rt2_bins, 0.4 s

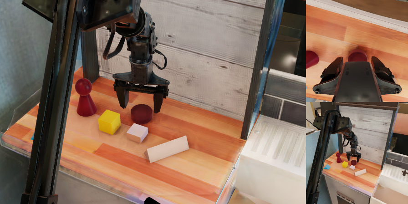R 398 134 34, 2 1 -100, 31 -95 -1, 55. Camera -124 -192 530, 67 39 -63, 50 -87 0

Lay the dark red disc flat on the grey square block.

0 128 128 117 129 127 127 0
